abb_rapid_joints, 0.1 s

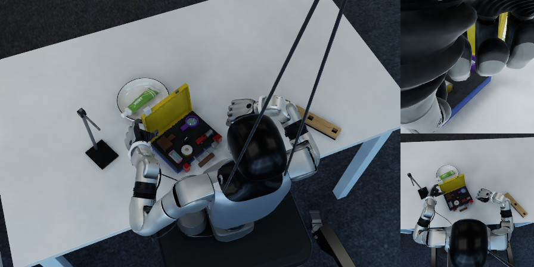R joints -16 -30 5 -4 -38 -49 58, 262 -76 87, -34 24 -91, 46 88 7, 0, tips -42 85 123, -38 98 122, -32 75 77, -47 78 73, -57 80 60. L joints 3 43 -3 -31 -8 54 -7, 317 186 114, 44 -79 -42, 85 53 -9, 42, tips 11 70 134, 9 126 131, 14 82 77, 29 84 75, 42 84 66. Camera -418 243 1305, 49 -14 -86, -28 -96 0
T_ROB_R: MoveAbsJ [-16.4,-29.6,5.4,-4.5,-38.4,-48.6,58.3], vmax, fine, tool0;
T_ROB_R: g_MoveTo 0.0;
T_ROB_R: Set_thumb [-42.1,84.8,122.7];
T_ROB_R: Set_index [-38.0,98.2,122.4];
T_ROB_R: Set_middle [-32.5,75.1,77.3];
T_ROB_R: Set_ring [-47.2,77.9,73.1];
T_ROB_R: Set_little [-56.9,80.5,59.7];
T_ROB_L: MoveAbsJ [3.4,43.1,-2.8,-31.3,-8.2,54.0,-6.9], vmax, fine, tool0;
T_ROB_L: g_MoveTo 42.3;
T_ROB_L: Set_thumb [10.9,70.1,133.7];
T_ROB_L: Set_index [9.3,125.9,131.4];
T_ROB_L: Set_middle [13.9,81.8,76.6];
T_ROB_L: Set_ring [29.1,83.9,74.7];
T_ROB_L: Set_little [42.4,84.4,66.1];

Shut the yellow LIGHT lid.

T_ROB_R: Set_thumb [-42.0,84.4,122.9];
T_ROB_R: Set_index [-38.1,98.5,122.6];
T_ROB_L: MoveAbsJ [16.3,43.9,-2.5,-38.5,-2.6,39.8,-2.6], vmax, fine, tool0;
T_ROB_L: g_MoveTo 40.7;
T_ROB_L: Set_thumb [11.2,71.0,133.5];
T_ROB_L: Set_index [9.4,125.9,131.4];
T_ROB_L: Set_little [42.4,84.4,66.2];
